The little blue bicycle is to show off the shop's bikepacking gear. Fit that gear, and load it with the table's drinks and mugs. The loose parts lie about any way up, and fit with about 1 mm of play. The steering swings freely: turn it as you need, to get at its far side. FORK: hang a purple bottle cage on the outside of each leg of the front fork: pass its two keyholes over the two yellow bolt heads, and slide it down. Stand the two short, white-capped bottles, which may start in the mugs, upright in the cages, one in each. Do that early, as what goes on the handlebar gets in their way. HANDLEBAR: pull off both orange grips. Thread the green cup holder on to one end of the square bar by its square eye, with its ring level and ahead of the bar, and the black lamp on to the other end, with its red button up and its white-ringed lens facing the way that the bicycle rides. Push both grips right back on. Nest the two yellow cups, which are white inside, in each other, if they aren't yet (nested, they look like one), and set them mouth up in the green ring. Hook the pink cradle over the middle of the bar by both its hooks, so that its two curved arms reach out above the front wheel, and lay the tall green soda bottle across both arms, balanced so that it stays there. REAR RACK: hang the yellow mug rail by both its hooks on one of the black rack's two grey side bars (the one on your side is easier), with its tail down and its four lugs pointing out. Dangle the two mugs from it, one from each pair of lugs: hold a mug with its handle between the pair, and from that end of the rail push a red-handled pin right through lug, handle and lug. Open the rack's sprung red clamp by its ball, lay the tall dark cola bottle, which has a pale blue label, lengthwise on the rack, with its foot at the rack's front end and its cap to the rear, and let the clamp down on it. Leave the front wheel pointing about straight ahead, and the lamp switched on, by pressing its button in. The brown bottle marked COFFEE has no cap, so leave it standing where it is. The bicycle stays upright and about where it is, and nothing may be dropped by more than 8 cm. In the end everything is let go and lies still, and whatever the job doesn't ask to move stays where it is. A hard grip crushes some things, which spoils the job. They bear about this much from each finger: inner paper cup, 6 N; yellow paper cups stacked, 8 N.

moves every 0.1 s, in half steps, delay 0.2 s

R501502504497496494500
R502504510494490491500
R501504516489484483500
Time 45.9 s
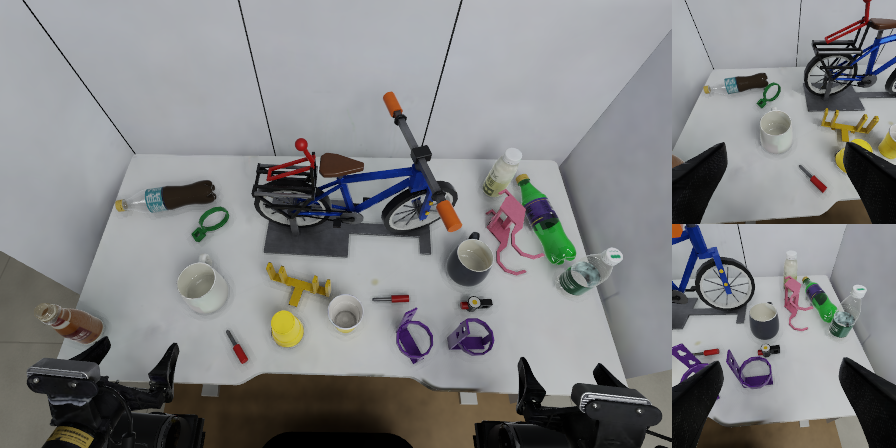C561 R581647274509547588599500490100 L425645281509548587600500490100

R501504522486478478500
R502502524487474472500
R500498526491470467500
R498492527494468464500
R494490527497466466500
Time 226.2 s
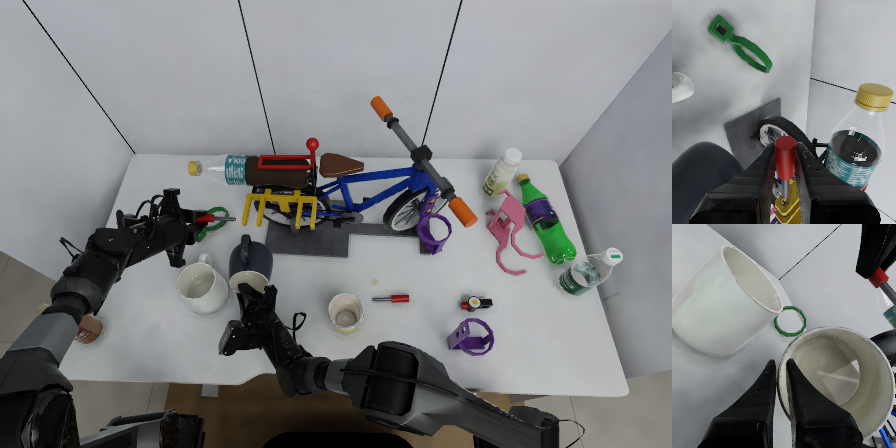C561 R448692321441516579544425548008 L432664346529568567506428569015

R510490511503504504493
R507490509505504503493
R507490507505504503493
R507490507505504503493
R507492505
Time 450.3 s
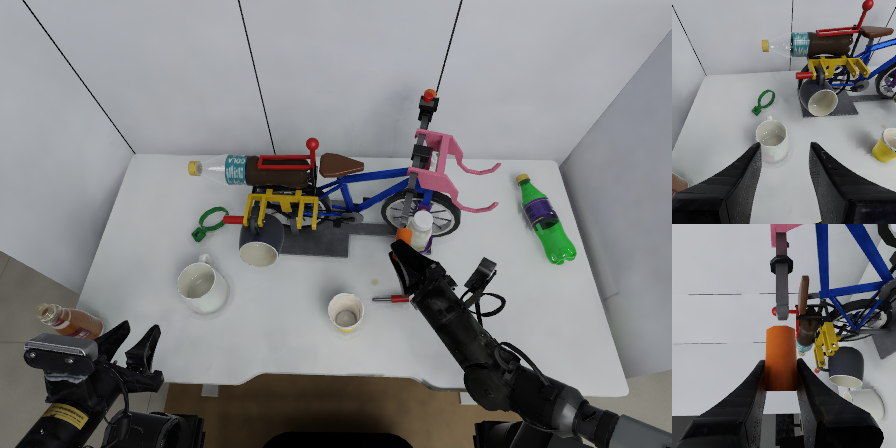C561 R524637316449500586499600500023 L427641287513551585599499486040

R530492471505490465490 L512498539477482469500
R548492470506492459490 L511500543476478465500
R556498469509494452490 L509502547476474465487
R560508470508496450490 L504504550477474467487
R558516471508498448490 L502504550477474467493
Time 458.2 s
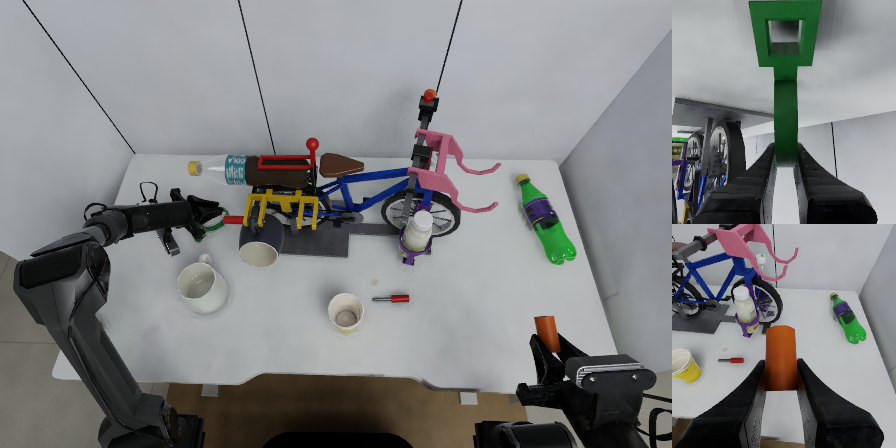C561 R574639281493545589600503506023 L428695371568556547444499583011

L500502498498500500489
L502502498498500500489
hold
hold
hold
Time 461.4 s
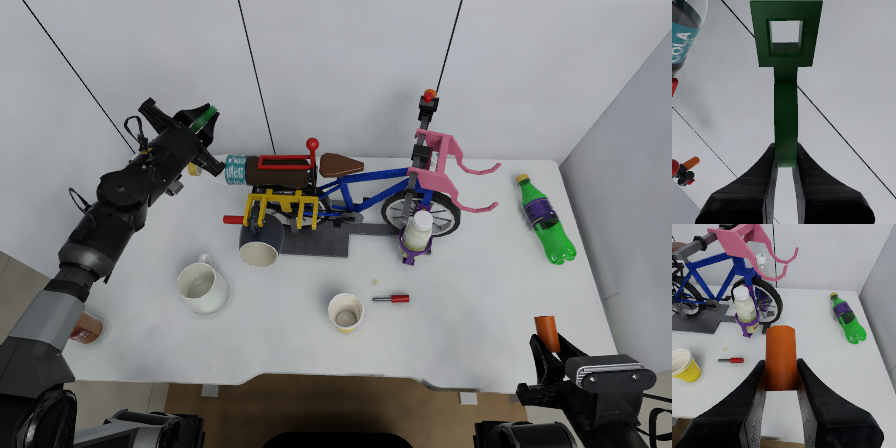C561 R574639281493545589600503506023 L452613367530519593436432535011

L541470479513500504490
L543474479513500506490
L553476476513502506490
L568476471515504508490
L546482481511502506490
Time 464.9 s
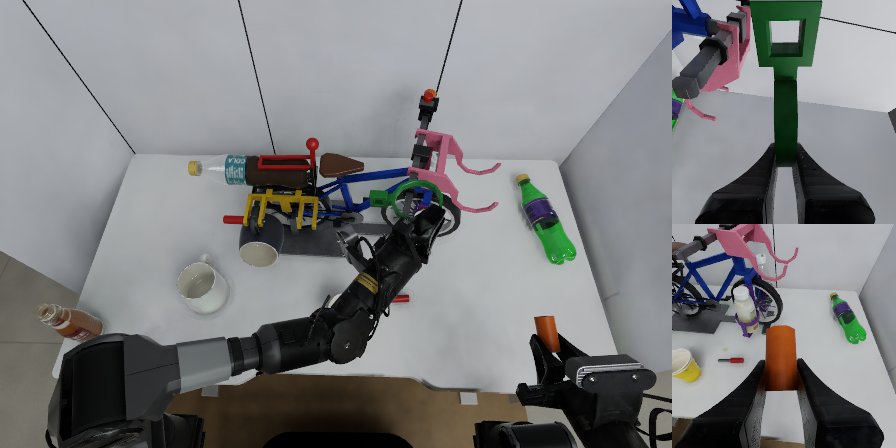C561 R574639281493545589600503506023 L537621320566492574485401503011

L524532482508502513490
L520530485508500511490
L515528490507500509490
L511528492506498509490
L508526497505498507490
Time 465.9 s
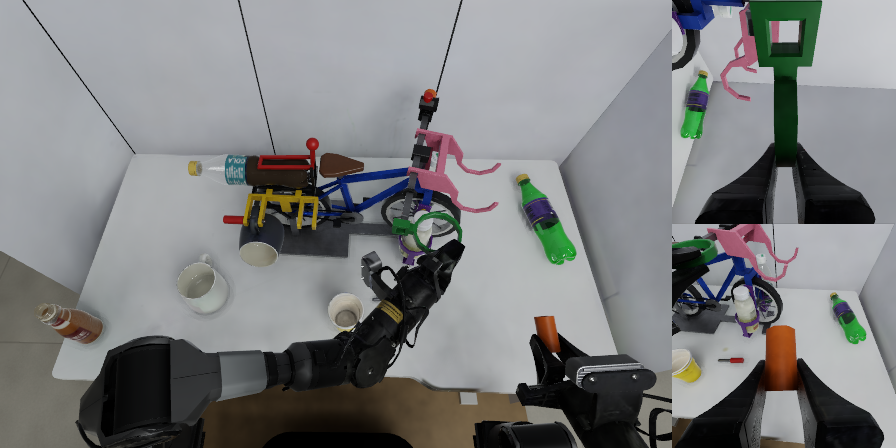C561 R574639281493545589600503506023 L545634313569498572496400501011

L502516500503498506490
L500518500503498506490
L500518502503496506490
L498512502505496503490
L496506503505496503490
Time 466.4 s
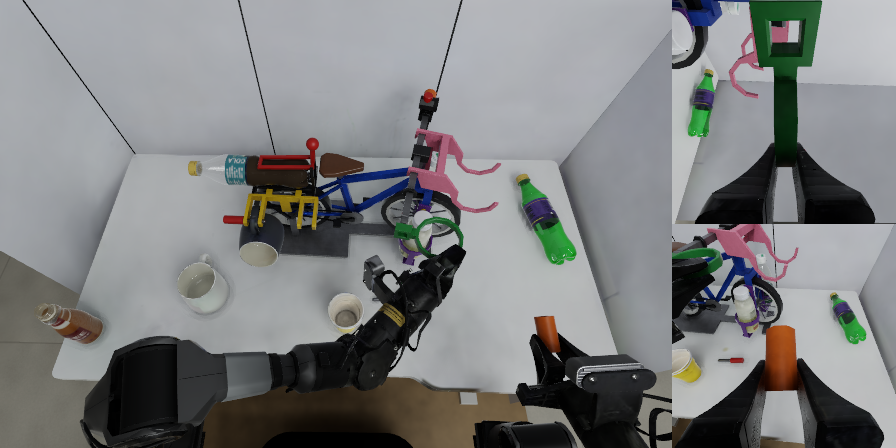C561 R574639281493545589600503506023 L546637313570500572498400502011

L495500505
L495498505
L495498505
L495500505
L496500503
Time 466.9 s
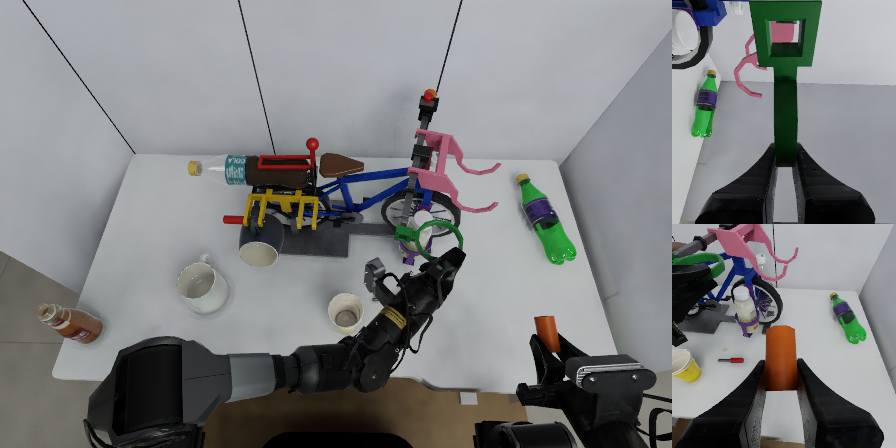C561 R574639281493545589600503506023 L546638313570500572499400501011

L496500503
hold
hold
hold
hold
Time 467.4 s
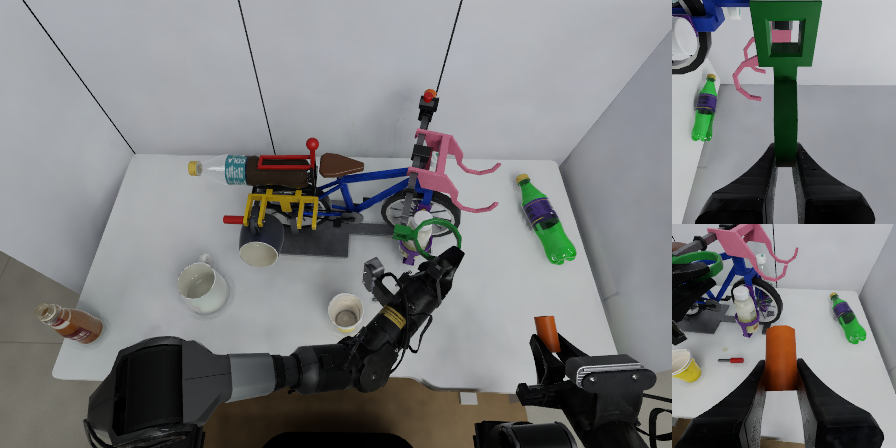C561 R574639281493545589600503506023 L546638313569500573500400500011

L501502504
L501502506
L502502510500502502490
L502502514
L504502510
L505502505
L507500503
L506500501
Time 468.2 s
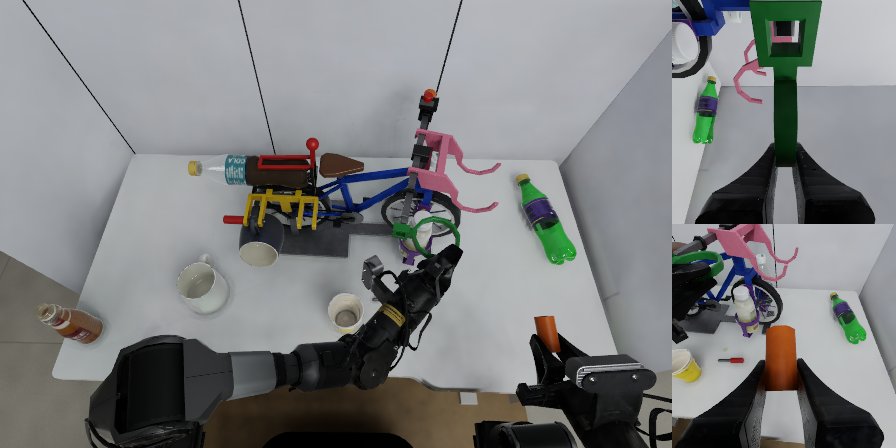C561 R574639281493545589600503506023 L545638314568500573501400499011

L506500501
L504498501
L503496508
L504498512
L504498514
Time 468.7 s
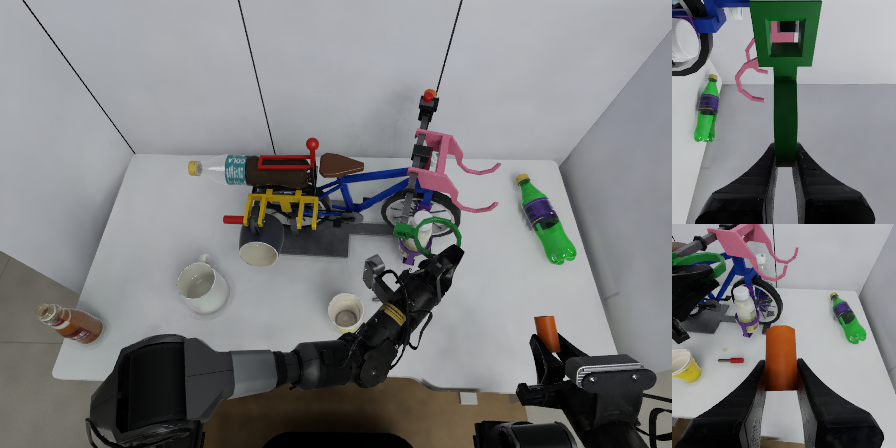C561 R574639281493545589600503506023 L546638314569500572501400500011

L504500514
L504500514
L504498514
L504500515
L504500515
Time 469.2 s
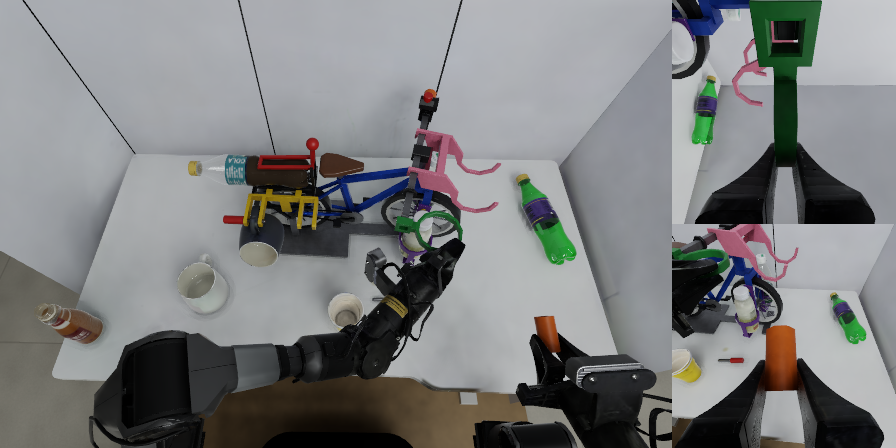C561 R574639281493545589600503506023 L547638317569500572501400500011

L504500514
L504500514
L504500515
L504500514
L504500514
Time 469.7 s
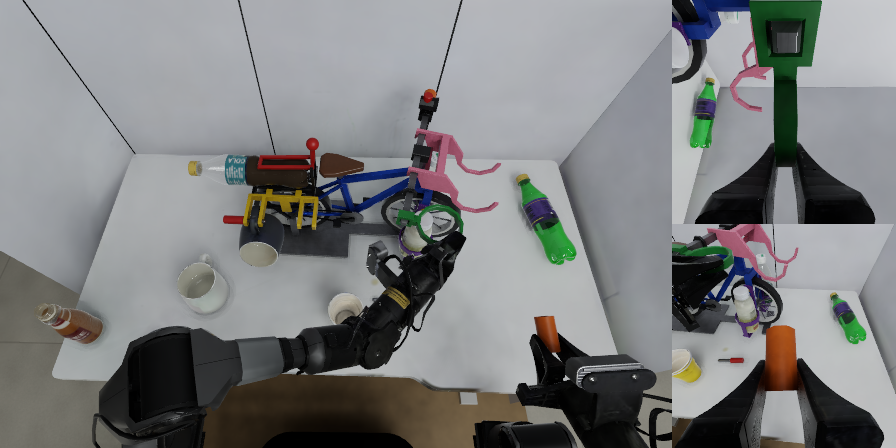C561 R574639281493545589600503506023 L548638321569500572501400500011

L504500515
L504500514
L504500515
L504500515
L504500514
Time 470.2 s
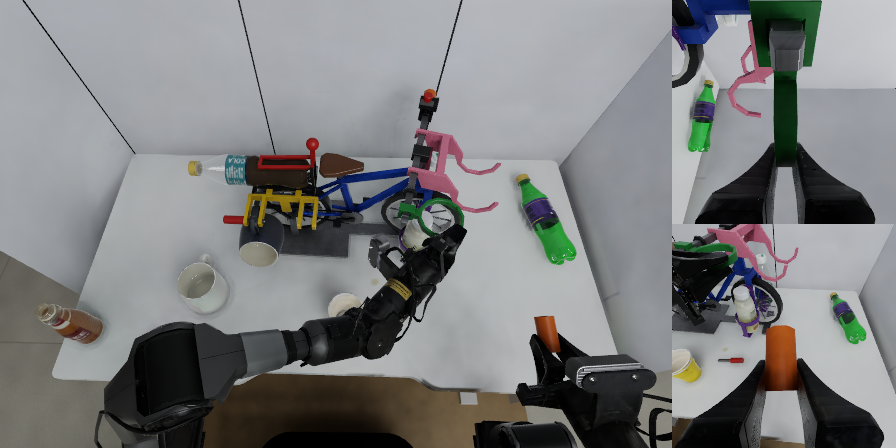C561 R574639281493545589600503506023 L549638324569500572501400500011

L504500514
L504500515
L504500515
L504500515
L504500515
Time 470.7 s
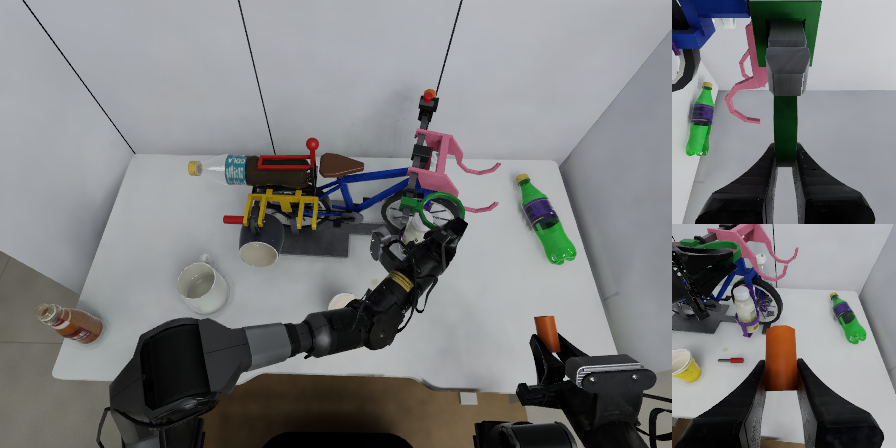C561 R574639281493545589600503506023 L549638327569500572501400500011

L504500514
L501500508
hold
hold
hold
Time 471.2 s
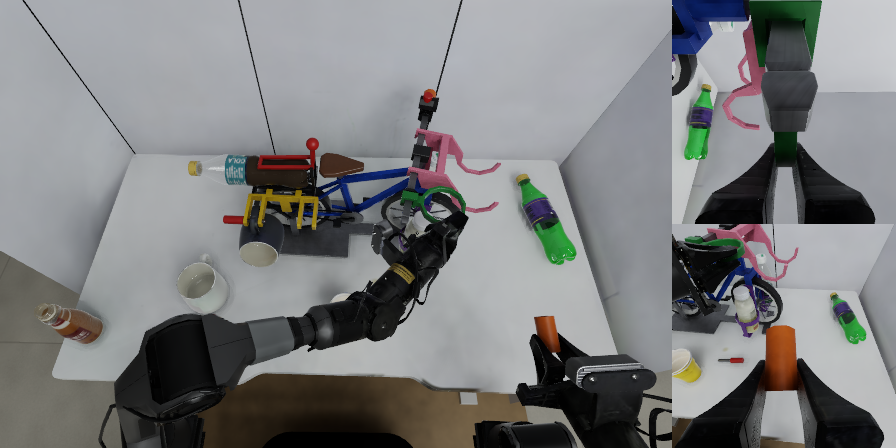C561 R574639281493545589600503506023 L550638329569500572501400500011

L500500502
hold
L501500504
L501500506
L501500504
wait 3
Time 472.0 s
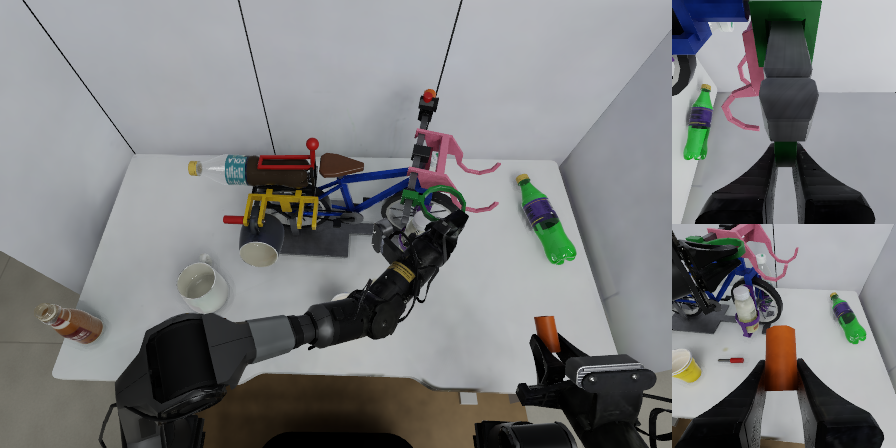C561 R574639281493545589600503506023 L550638330570501572501400500011

L500500502500498502515
L500500502500498502515
L500500502500498502511
hold
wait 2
L492502489
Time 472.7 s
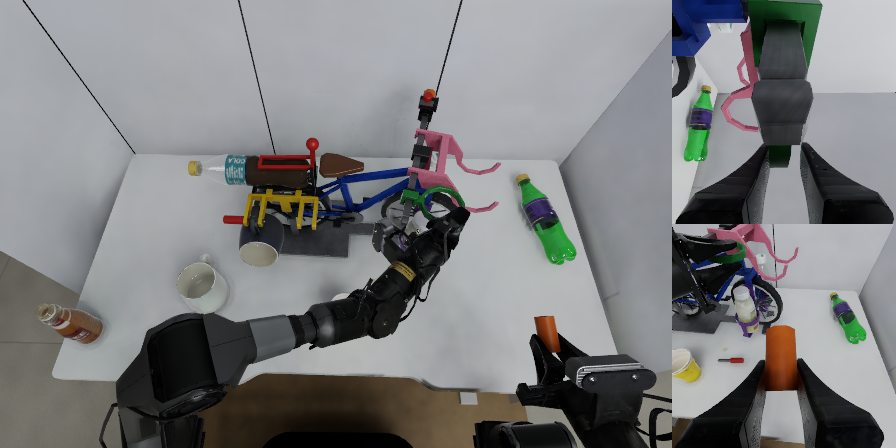C561 R574639281493545589600503506023 L550638330569501572501400500025

L482502478500502498500
L473502470
L472494466
L477486467
L482484475
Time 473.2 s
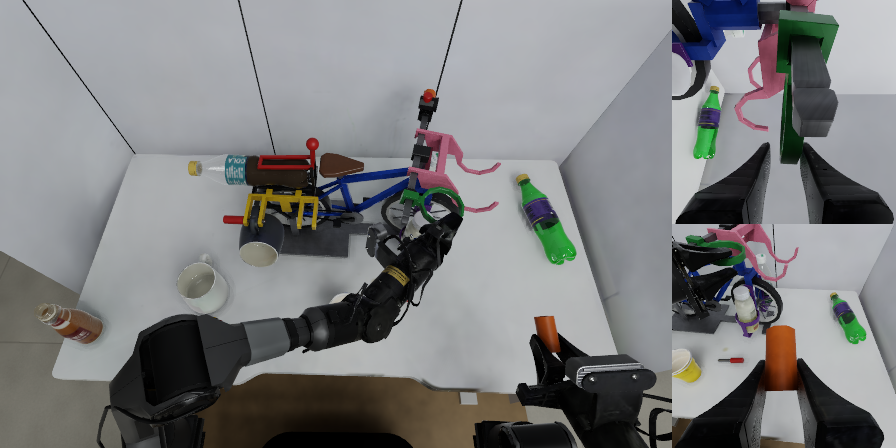C561 R574639281493545589600503506023 L547641328569503572503400502025

L484486478
L486486478
L486488478
L486488478
L484488478
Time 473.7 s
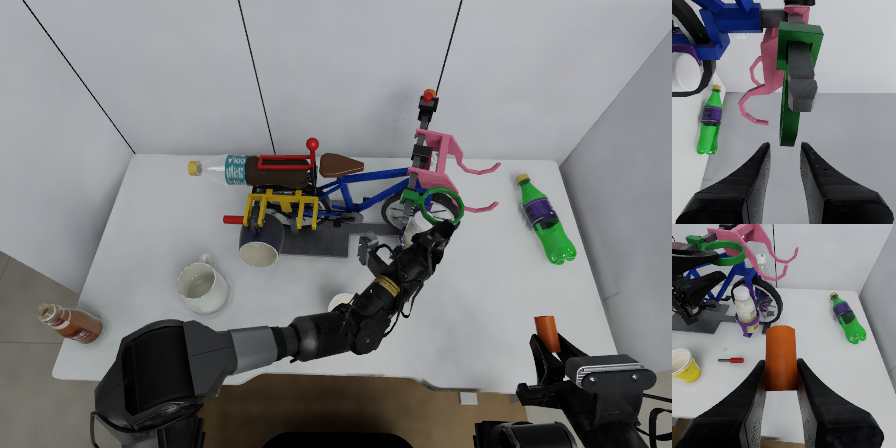C561 R574639281493545589600503506023 L544640324569503572503400501025

L487488482
L492488487
L496488490
L496488490
L496488490
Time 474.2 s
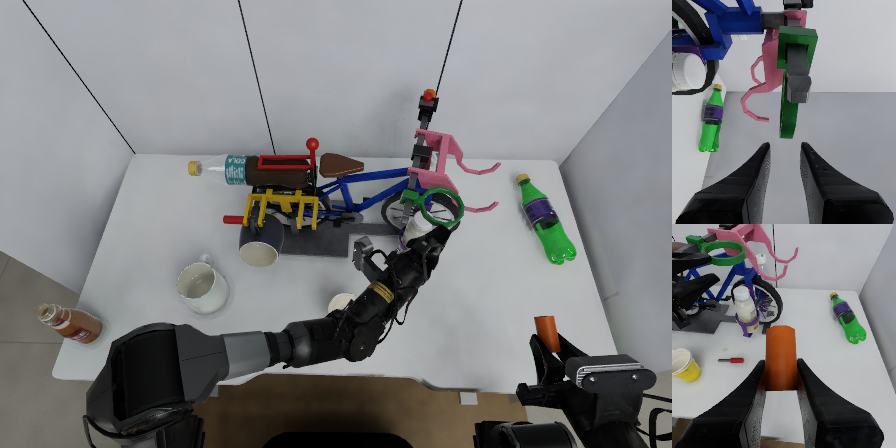C561 R574639281493545589600503506023 L542640323569503572503400501025

L497488492
L499490494
L499494496
L499498496
hold
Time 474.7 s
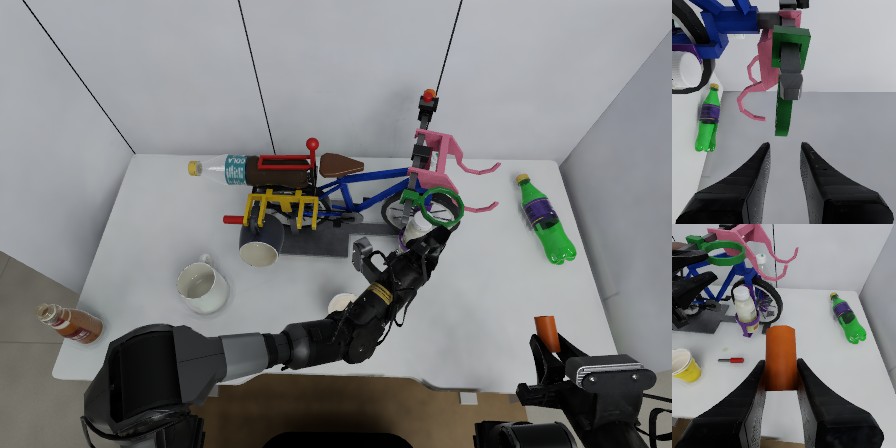C561 R574639281493545589600503506023 L542639322569501572501400500025

hold
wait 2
R492496511501498506490 L495490495503504504500
R483494521502496514490 L489478492503508508500
R469492535504494526490 L479468485506512515500
R458494545505492534490 L471468484507514521500
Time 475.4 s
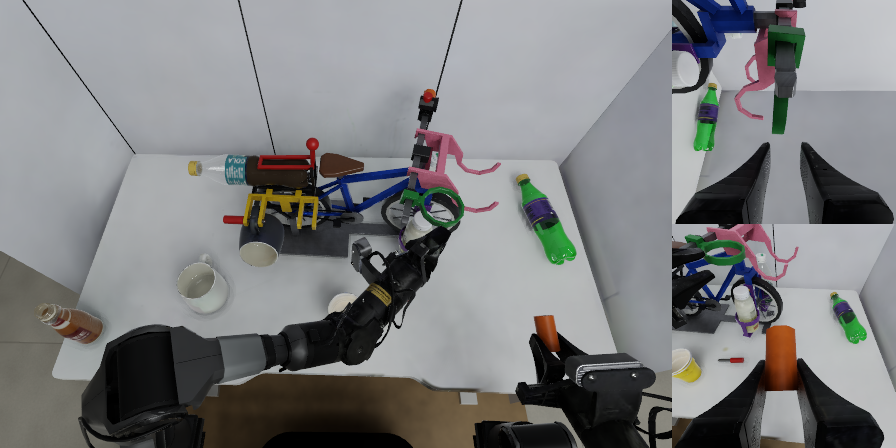C561 R574639282493546589600504506023 L541637321570500572501400499025

R451500550502492540490 L451474487509516529500
R449504550499492543490 L434478490510516535500
R461504536499494533490 L446488494507512529500
R465506532499496531490 L443498499507510529500
R464506530497496531490 L432508503507508531500
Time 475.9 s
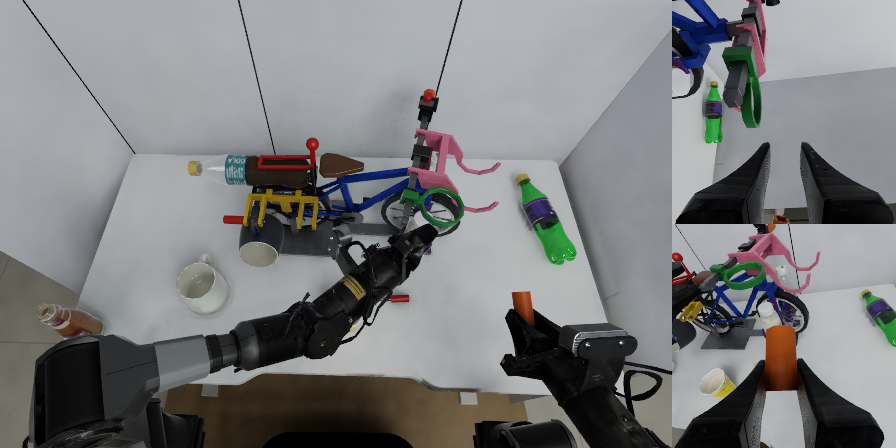C561 R565638292477541588595530511023 L531627317577506564515401492025

R462508530495496531490 L424512504507508533500
R462506528495496531490 L420512505510506535500
R462506526497496531490 L417514503510506535500
R462506526497496533490 L415516501512504535500
R461504524495496533490 L413520500512504535500
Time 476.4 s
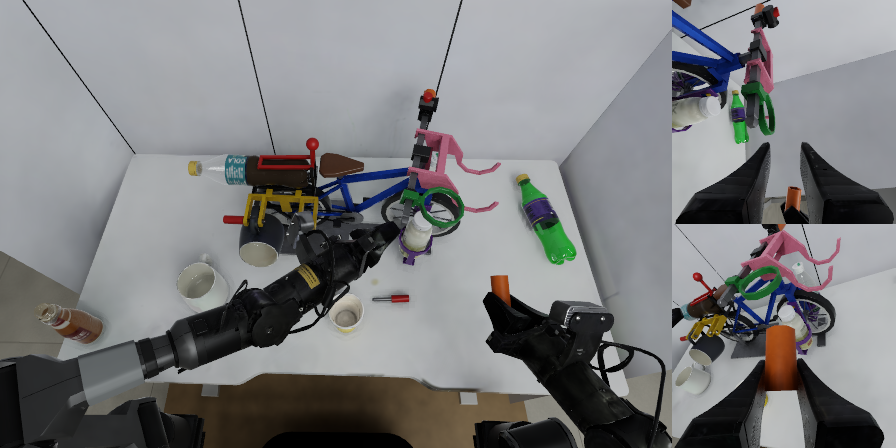C561 R558639298467538587587549512023 L515626318577517561533407485025

R461504522495498533490 L412520496512504535500
R463504520495498533490 L414520493512502535500
R474504514497498523490 L443516495508502525500
R476502512497500523490 L442516491508502525500
R472502513496498525490 L431518487508500527500
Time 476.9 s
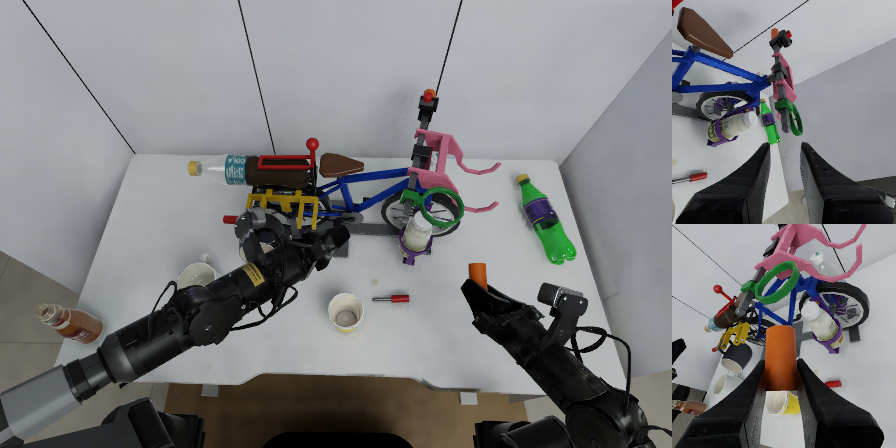C561 R551639302458532585574567511023 L498627317574526562550417476025

R464502516494498529490 L419520484509498531500
R476502512497500521490 L442518489506498523500
R476502512497500523490 L441518487506498523500
R472502513498500525490 L430518483508498525500
R466502513496500529490 L417520477511498529500
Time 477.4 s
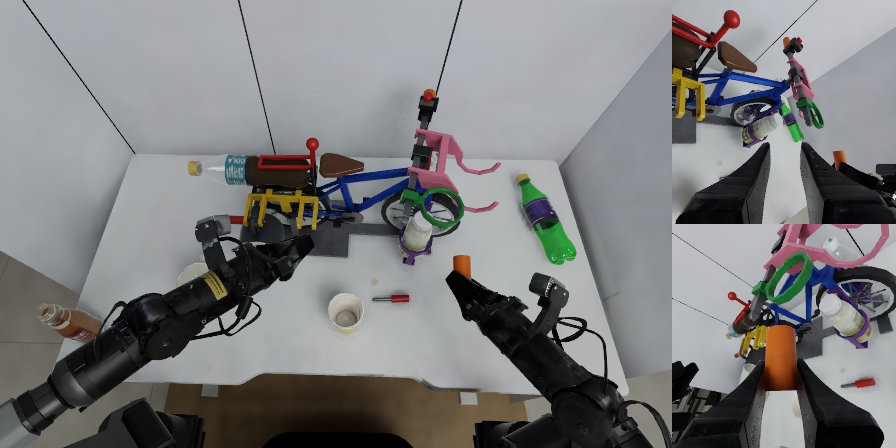C561 R546638305453527584562578510023 L485628314570532564562428469025

R475500510497500523490 L443518483506498523500
R475500508496502523490 L444518478506498523500
R471500509496500525490 L433520476506494523500
R465502512494500529490 L421522472509494529500
R477502508497502521490 L444520480503496522500
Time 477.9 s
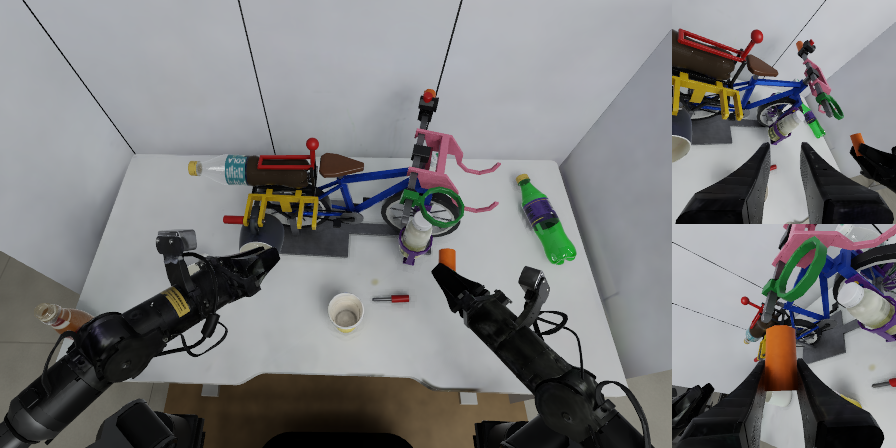C561 R540638308448521583547588508023 L471629309563536569572441465025

R477502508497502523490 L446520478504494524500
R471500509497502523490 L437520471506492525500
R465500510498502527490 L427528471505490530500
R465500508498502529490 L420528468505486532500
R465498508497504533490 L420528466505486532500
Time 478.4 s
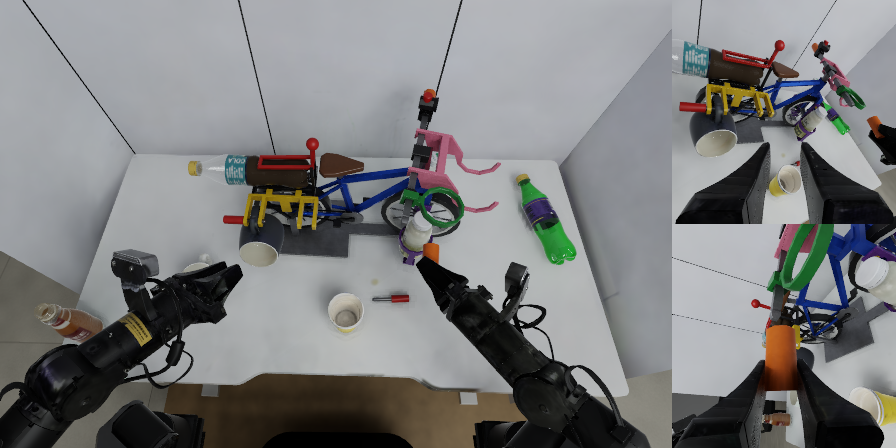C561 R533638310446514583530595503023 L457630304553539575583457464025

R469498507497506531490 L426526467503486530500
R471498507499508531490 L426528465503482532500
R473498506499510531490 L425528461501480532500
R479498505498508527490 L438528463501484530500
R487498508499506520490 L453528461498488525500
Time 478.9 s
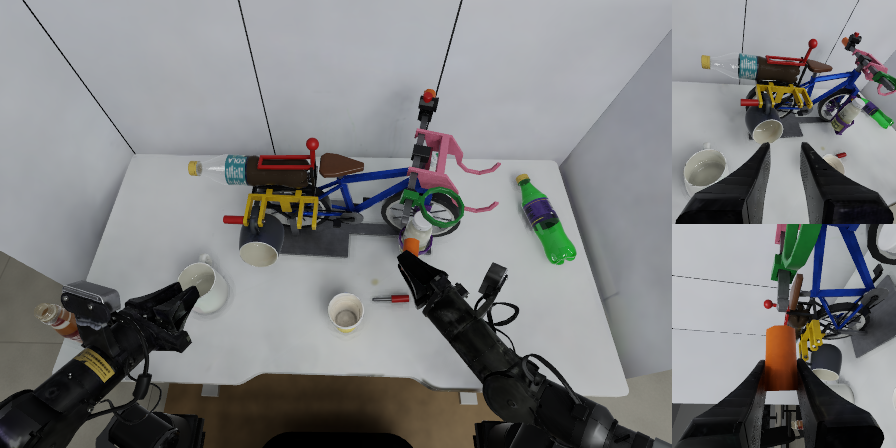C561 R526637312448504585509600500023 L440633297535542584593478472025

R493498509500504514490 L462526465495490521500
R495496509502504510490 L465524469495490519500
R493492507503502508490 L468522477495490517500
R494492503505500505490 L479518485496494511500
R497490505 L484518486495494509500
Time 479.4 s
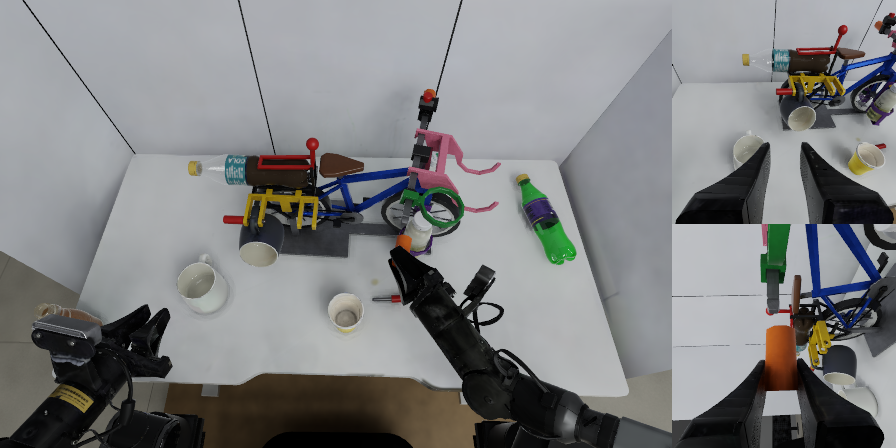C561 R524639315452502587499600497023 L432636290523544587597491479025

R499490504 L486518486493496507500
R499492506 L486518486493496509500
R499492508 L486516488493494509500
R499494508 L488516488495496507500
R499494506 L488516486495496507500
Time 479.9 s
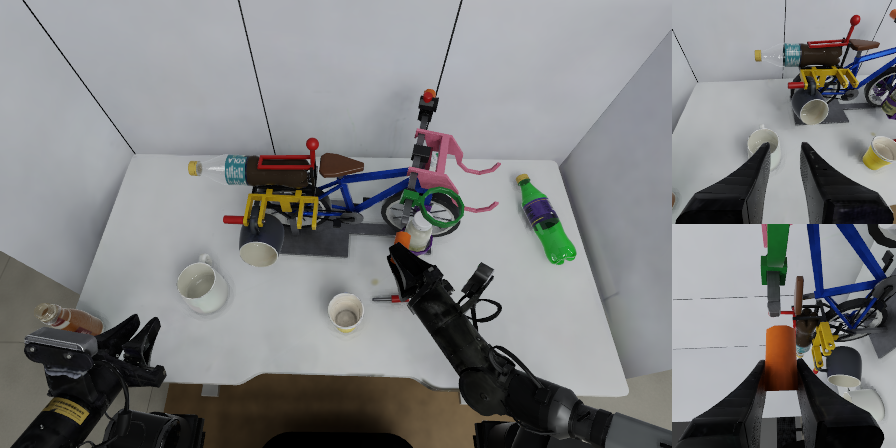C561 R524638316452500588497600498023 L429638288516546588599498483025

R499496504 L490516489493496505500
R496496501 L495514493492498503500
R496498499 L497512496494498501500
R496498499 L499510496
R496498499 L500508498
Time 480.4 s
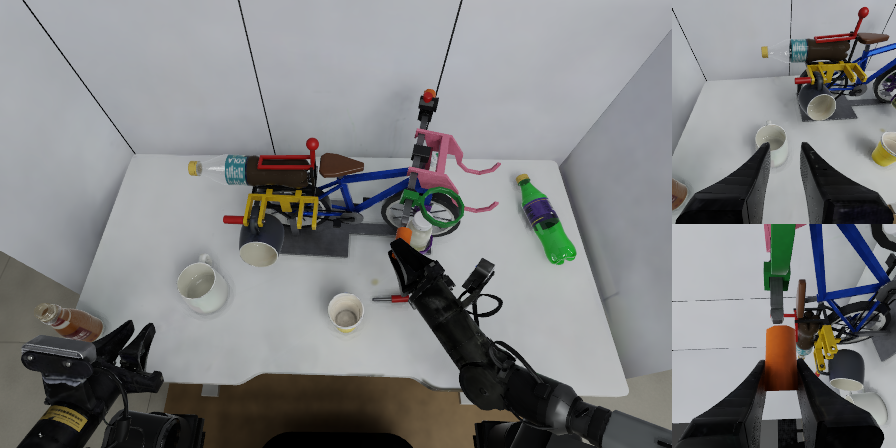C561 R524638318452500588496600498023 L427639286513546588599500485025

R496498499 L500508498
R498498498 L500506498
L500504500
hold
hold
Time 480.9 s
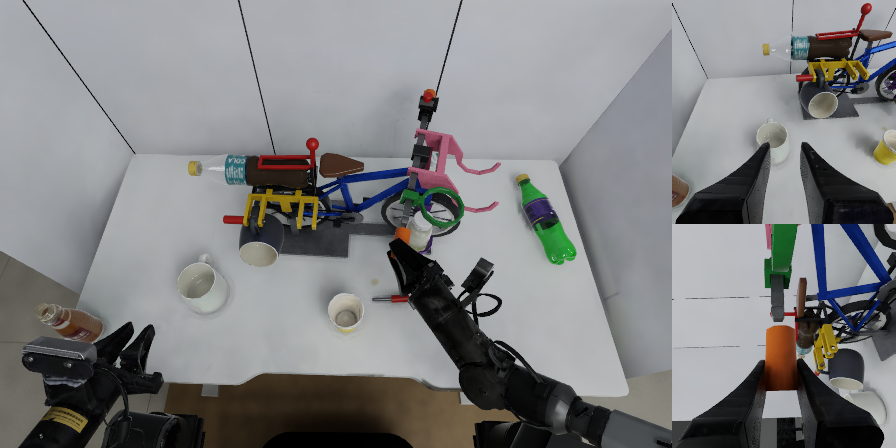C561 R524638318451500587497600499023 L427640286512547587599501486025

hold
hold
hold
hold
hold
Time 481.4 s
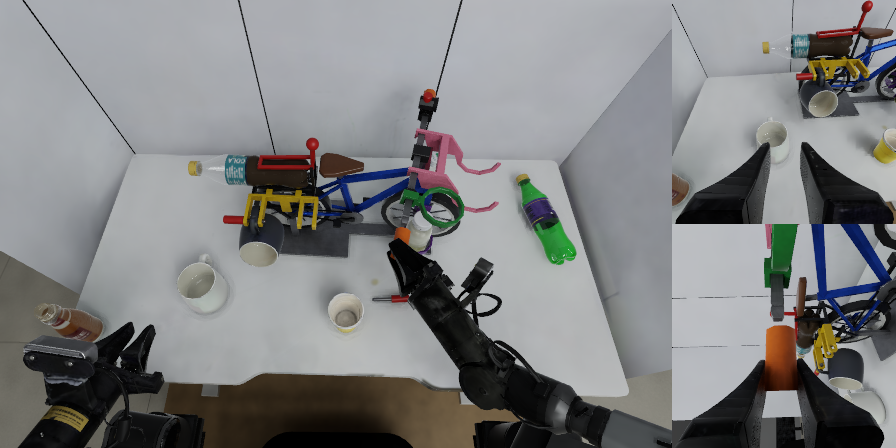C561 R524638318451500587497600499023 L427640286512548587599501486025

R500498502
R501498506
R501498508
R501498508
R501500508
R501502508500502498490
R499502506
R499502504
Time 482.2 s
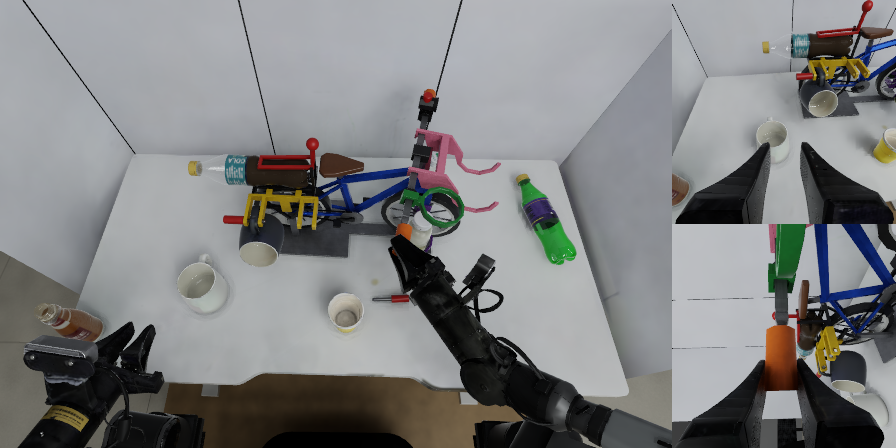C561 R524637319451499587497600499023 L427640286512548587599501486025

R500504502
R500506502
R500506502
hold
R501502504
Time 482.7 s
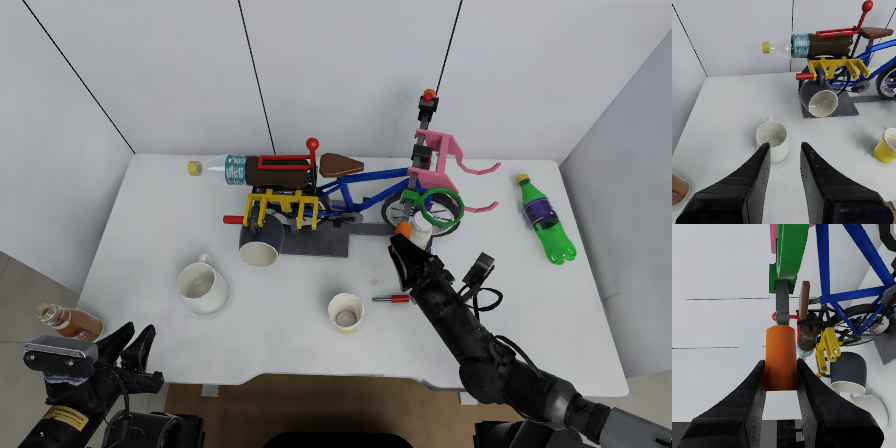C561 R524637320452499587497600499023 L427640286512548587599501486025

R503500506
R503498508
R501498508
R499498508
R499500508
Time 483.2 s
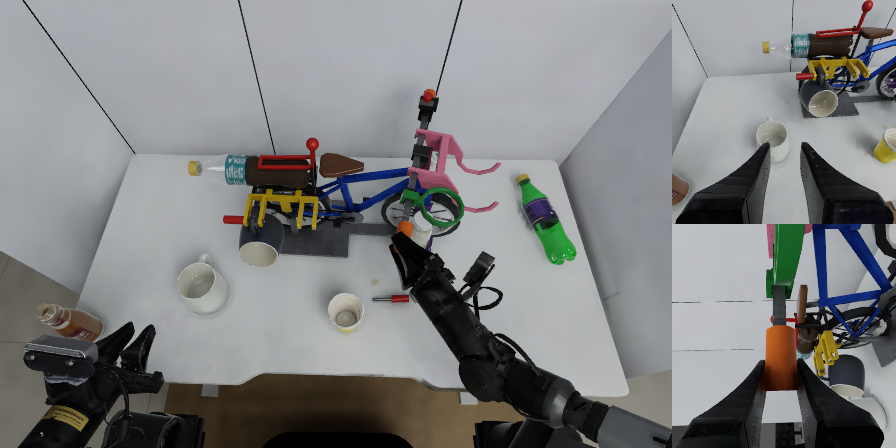C561 R525638321453500588498600499023 L427640286512548587599501486025

R499498508
R501498508
R501498508
R502500510
R502500510
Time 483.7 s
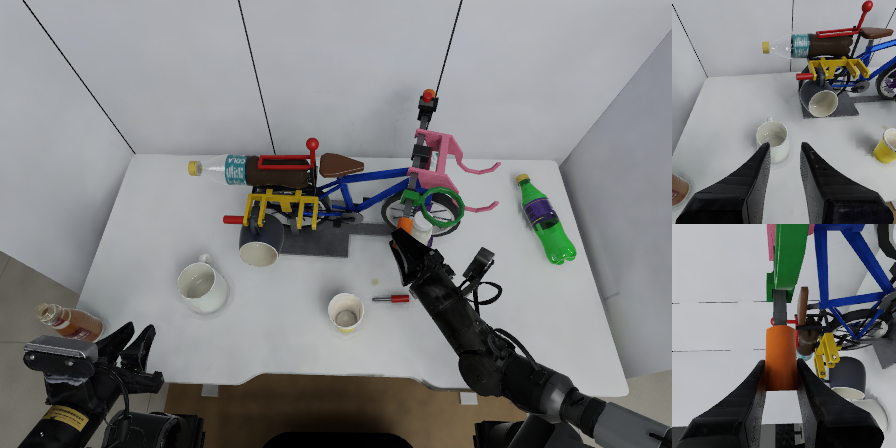C561 R525637322452500588498600499023 L427640286512548587599501486025

R502500512
R502498512
R502498514
R502500514
R502500514
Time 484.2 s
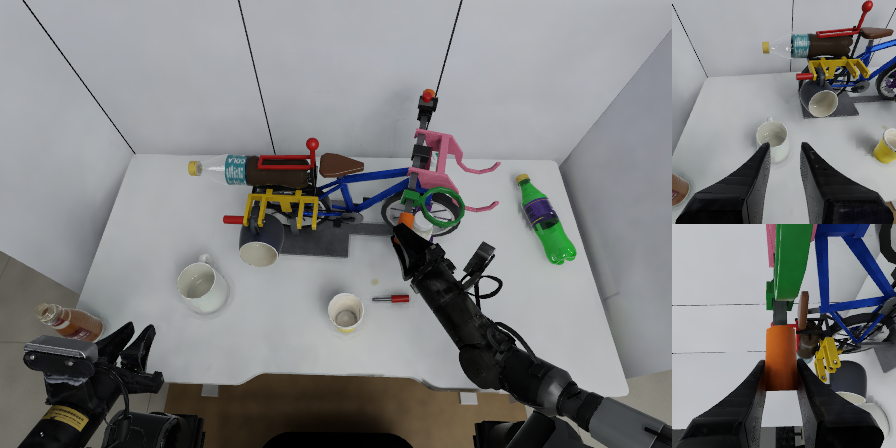C561 R526637325453500588498600499023 L427640286512548587599501486025

R502500516
R502500516
R502498516
R502500516
R502500516
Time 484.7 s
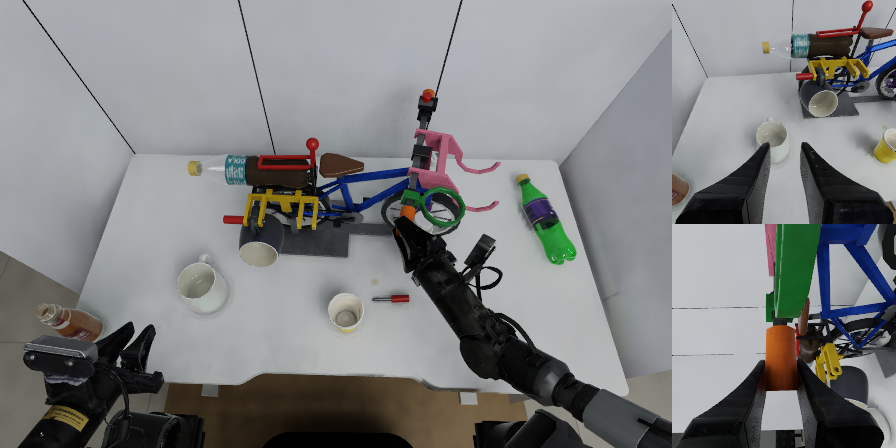C561 R527637328453500588498600499023 L427640286512548587599501486025

R502500516
R502500512
R504500514
R504500515
R504500512
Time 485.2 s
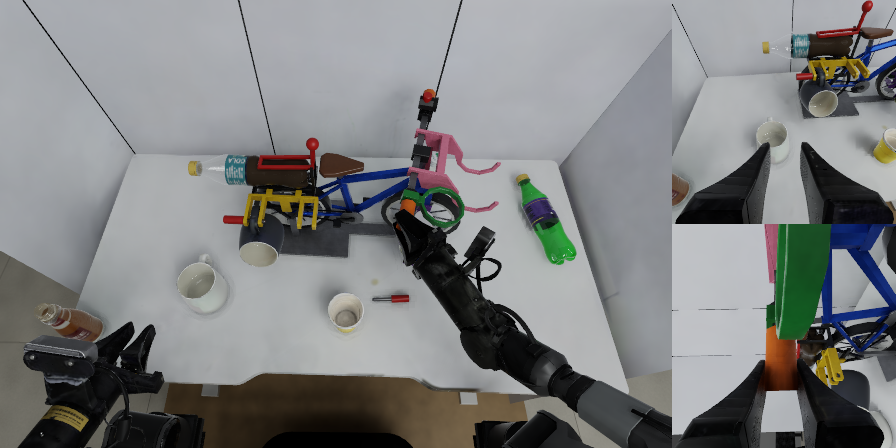C561 R527637331452500588498600499023 L427640286512548587599501486025

R506500509
R507500509
R507500509
R507500509
R507500509
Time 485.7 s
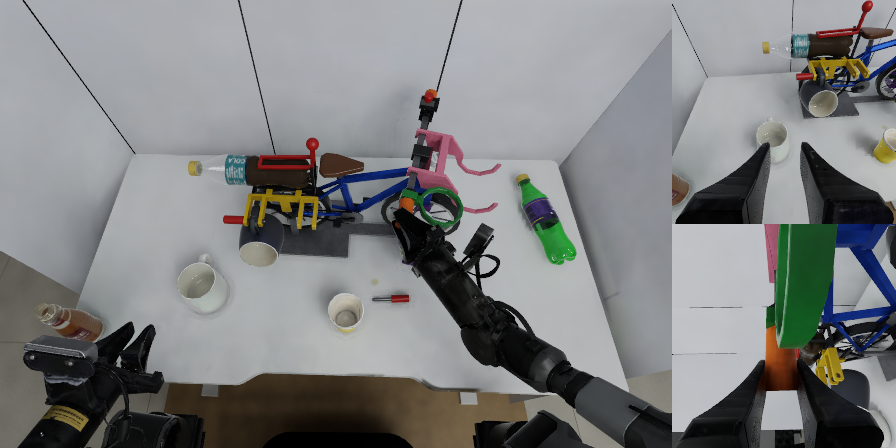C561 R527637331451499587498600500023 L427640286512548587599501486025

R507500509
R507500509
R507500509
R500500500500500500490
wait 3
R500500502500500500515
R500500500500500500515
R500500500500500500510
hold
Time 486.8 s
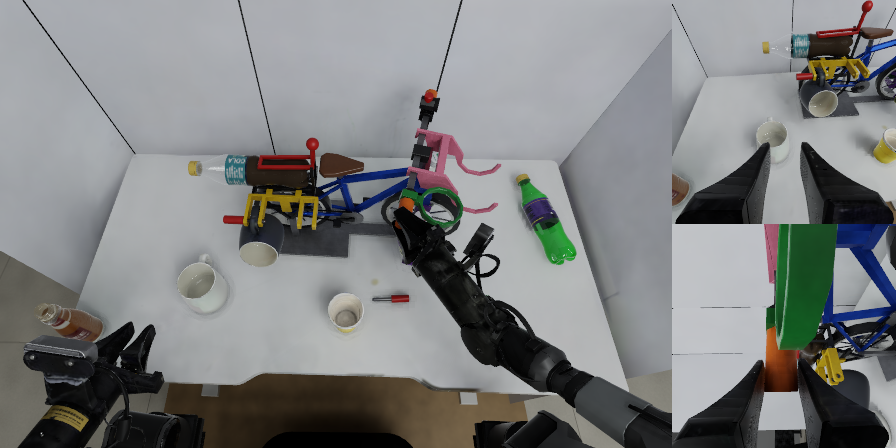C561 R527637332451500587498600500037 L427640286512548587599501486025

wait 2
R506502485
R512502474
R519502465
R520502462
R519504465
R516504471
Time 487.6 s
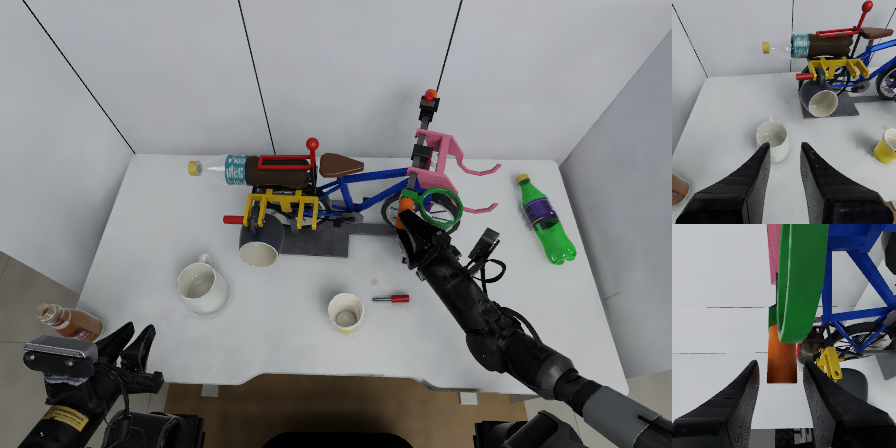C561 R529637328451499587498600500037 L427640286512548587599501486025

R512504474
R510504476
R510504476
R511506478
R509506478
